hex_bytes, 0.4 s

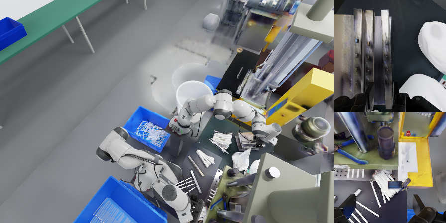R 154 1095 -49, 41 88 -25, -50 -1 -87, 88. L 787 1373 448, 1 100 -3, 6 -3 -100, 33. Camera 1555, 0 87 50, 100 0 0

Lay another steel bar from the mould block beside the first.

80080080080080080000389983182F7FB7FF7F8A08
